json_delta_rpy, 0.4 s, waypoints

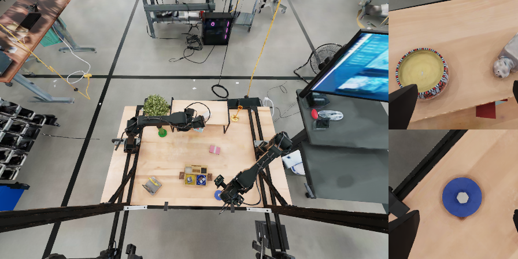R -282 -159 99, -23 25 -94, 72 69 0, 79. L 154 36 219, 67 -15 -72, -22 -97 -1, 78. Camera -302 11 1037, 42 1 -91, 1 -100 0

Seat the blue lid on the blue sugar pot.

{"right": {"position": {"x": 0.0, "y": -0.1, "z": 0.0}, "grip": 1.00}, "left": {"position": {"x": 7.5, "y": 42.8, "z": 29.6}, "rotation": {"roll": 2.4, "pitch": 13.5, "yaw": 5.5}, "grip": 1.00}}
